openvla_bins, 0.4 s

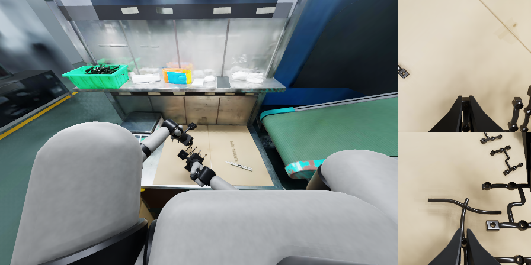R -58 165 693, -38 -8 92, 61 -77 19, 5. L -53 73 742, 45 46 77, 68 39 -63, 6. Base. Camera 661, -1 -71 -71

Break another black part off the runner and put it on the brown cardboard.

128 128 128 128 128 128 0 130 122 127 128 128 128 0 128 128 128
